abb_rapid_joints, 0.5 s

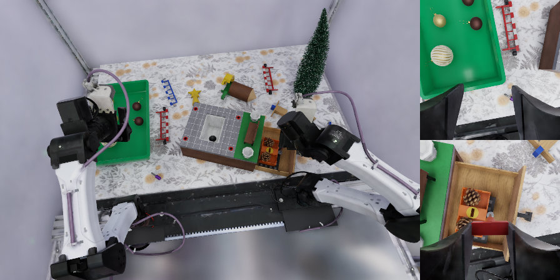R joints 42 44 49 -63 35 42, 175 -249 174, 70 -14 -70, -17 -98 2, 42. L joints 6 51 65 -57 13 11, 233 303 250, 73 -14 -66, -18 -98 1, 63. Camera -167 44 881, 46 -3 -89, -11 -99 -2
T_ROB_R: MoveAbsJ [41.7,44.1,48.6,-63.0,34.5,41.7], vmax, fine, tool0;
T_ROB_R: g_MoveTo 42.1;
T_ROB_L: MoveAbsJ [5.9,51.3,65.2,-57.2,13.0,10.7], vmax, fine, tool0;
T_ROB_L: g_MoveTo 63.4;

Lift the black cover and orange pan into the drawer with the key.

T_ROB_R: MoveAbsJ [35.9,43.0,57.9,-69.9,30.6,36.3], vmax, fine, tool0;
T_ROB_R: g_MoveTo 0.0;
T_ROB_L: g_MoveTo 64.1;
